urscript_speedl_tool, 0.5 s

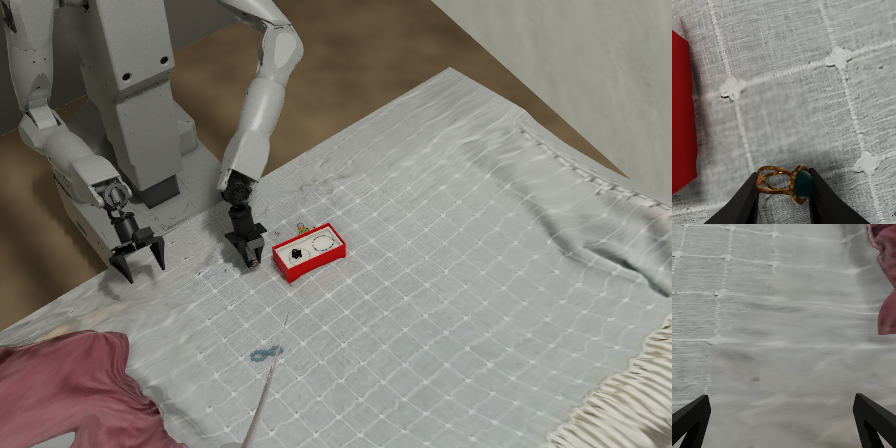R -486 1696 1319, 40 63 -67, -77 -17 -62, 89. L -226 1785 1427, 19 89 -41, -90 -1 -43, 29. Base. Camera 1817, 0 75 66, 100 0 0

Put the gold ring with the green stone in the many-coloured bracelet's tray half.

speedl(in_tool([0.000, 0.000, 0.000, 0.00, 0.00, 0.00]), a=5) # right
rq_move(3) # right
speedl(in_tool([0.087, -0.004, -0.116, 0.00, 0.04, -0.02]), a=5) # left
rq_move(186) # left
set_base([0.000, 0.000, 0.000])
